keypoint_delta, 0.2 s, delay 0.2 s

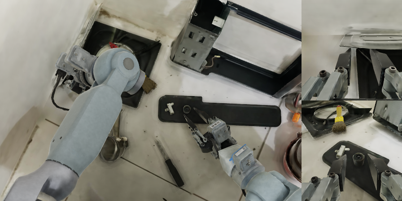R 109 1142 287, -53 42 74, 81 0 58, 33. L -222 1130 384, -51 83 22, 39 0 92, 27. Camera 1188, 0 96 27, 100 0 0

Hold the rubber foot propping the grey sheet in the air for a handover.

R469458459519550478530551478 L500500500502500504498500496
